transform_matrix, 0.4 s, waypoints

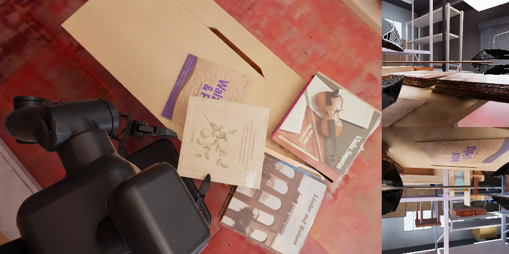R 212 -16 141, 79 62 0, 0 1 100, 4. L 178 185 138, 81 -59 -1, -1 0 -100, 40. Camera 160 29 1232, 7 14 -99, 88 -47 0
right matrix: -0.616 0.000 0.788 0.212 0.788 0.007 0.616 -0.016 -0.005 1.000 -0.004 0.141; gripper: 0.004
left matrix: -0.591 -0.011 0.807 0.178 -0.807 -0.001 -0.591 0.185 0.007 -1.000 -0.008 0.138; gripper: 0.040

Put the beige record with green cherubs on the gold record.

right matrix: -0.614 -0.001 0.789 0.212 0.789 0.006 0.614 -0.016 -0.005 1.000 -0.003 0.141; gripper: 0.000
left matrix: -0.611 -0.004 0.792 0.218 -0.792 -0.006 -0.611 0.159 0.007 -1.000 0.000 0.139; gripper: 0.009
